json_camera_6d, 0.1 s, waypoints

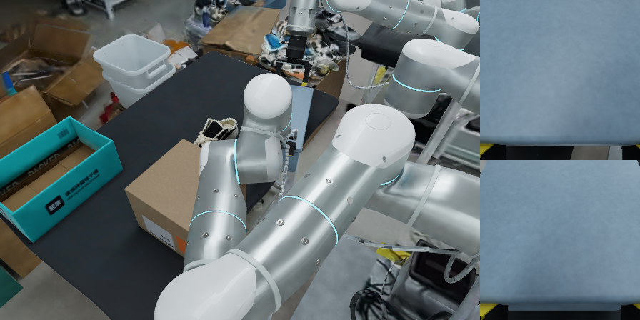R 193 -282 1305, -13 94 31, -97 -19 17, 85. L 108 -29 1079, 13 25 96, 97 18 -18, 85. Camera 917, 0 -68 -74
{"right": {"position": [0.193, -0.282, 1.305], "rotation": [-0.218, 0.278, -0.936, -0.968, -0.187, 0.170], "gripper": 0.085}, "left": {"position": [0.108, -0.029, 1.079], "rotation": [0.219, -0.952, 0.215, 0.967, 0.183, -0.175], "gripper": 0.085}}

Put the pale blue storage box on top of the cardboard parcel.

{"right": {"position": [0.192, -0.295, 1.291], "rotation": [-0.215, 0.280, -0.936, -0.968, -0.188, 0.166], "gripper": 0.085}, "left": {"position": [0.108, -0.043, 1.065], "rotation": [0.224, -0.954, 0.199, 0.966, 0.190, -0.177], "gripper": 0.085}}
